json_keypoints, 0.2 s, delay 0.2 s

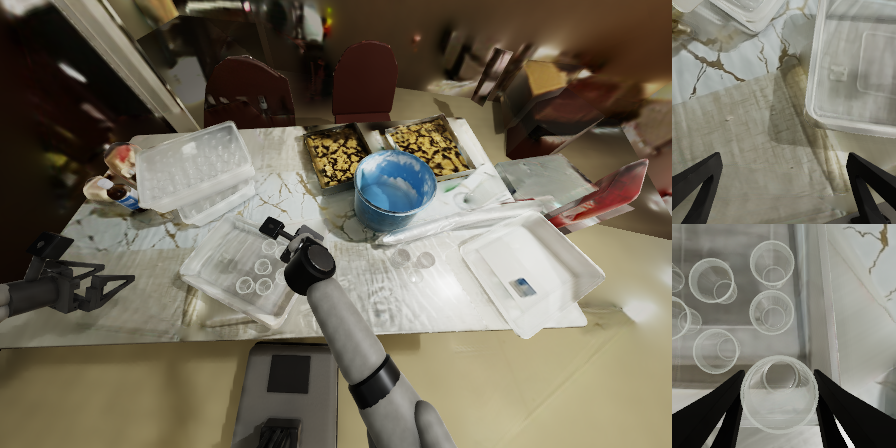R 539 -119 115, 19 43 -88, 91 -41 0, 47. L 452 285 187, 51 -14 -85, -26 -97 0, 89. Base. Camera 371 -245 621, 45 3 -89, 3 -100 -2
{"right": {"points": [516.4, -170.3, 220.8, 508.8, -105.1, 115.0, 569.7, -132.6, 114.7]}, "left": {"points": [389.9, 301.8, 288.2, 437.3, 231.8, 186.9, 465.9, 337.3, 186.5]}, "base": [0.0, 0.0, 0.000]}

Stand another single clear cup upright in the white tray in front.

{"right": {"points": [515.8, -170.4, 197.0, 508.4, -106.1, 90.9, 567.2, -133.6, 90.0]}, "left": {"points": [389.9, 301.7, 287.9, 437.2, 231.4, 186.7, 466.0, 337.5, 186.1]}, "base": [0.0, 0.0, 0.002]}
